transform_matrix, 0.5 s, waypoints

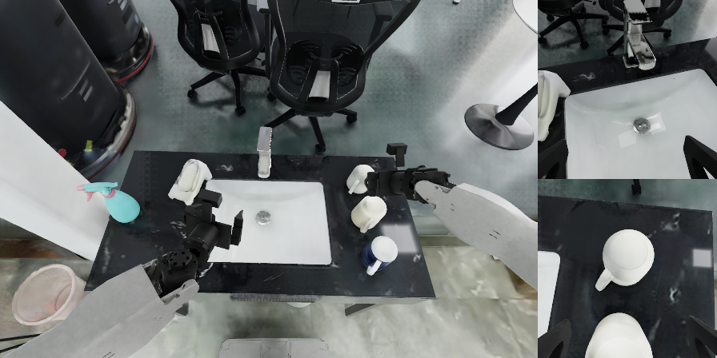R 569 -288 161, 57 5 -82, 9 -100 0, 89. L 441 158 219, 84 -24 -49, -27 -96 1, 88. Base. Head 0 58. Camera 158 59 819, 53 -2 -85, 0 -100 2
right matrix: 0.818 0.094 0.567 0.569 0.077 -0.996 0.054 -0.288 0.570 0.000 -0.822 0.161; gripper: 0.089
left matrix: 0.479 -0.269 0.836 0.441 -0.125 -0.963 -0.239 0.158 0.869 0.010 -0.495 0.219; gripper: 0.088
base: 0.000 0.000 0.000
head: 0.000 1.019

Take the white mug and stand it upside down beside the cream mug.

done
